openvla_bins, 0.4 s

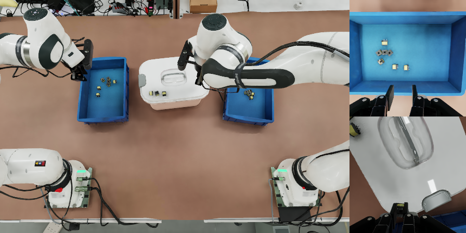R 113 -162 932, 0 31 95, 31 -90 30, 15. L -414 -185 953, 1 35 94, 6 93 -35, 34. Camera 1040, -1 -35 -94

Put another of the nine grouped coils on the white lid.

59 146 131 127 110 77 0 128 128 128 128 128 128 95
